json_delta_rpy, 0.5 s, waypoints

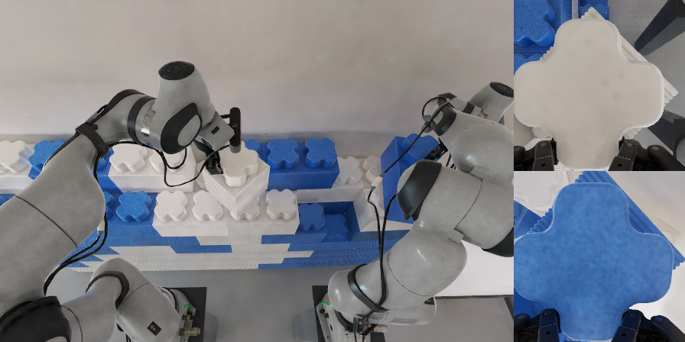R 475 -652 1145, 1 0 -100, 57 -82 0, 57. L 368 110 1300, 1 -15 -99, -100 -2 -1, 57. Camera -80 21 2019, 50 -3 -86, -2 -100 2

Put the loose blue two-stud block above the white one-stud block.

{"right": {"position": {"x": -50.8, "y": -55.8, "z": 28.4}, "rotation": {"roll": -0.1, "pitch": 0.4, "yaw": -33.5}, "grip": 0.19}, "left": {"position": {"x": -46.9, "y": -155.7, "z": -36.5}, "rotation": {"roll": -8.1, "pitch": 3.8, "yaw": 19.2}, "grip": 0.18}}
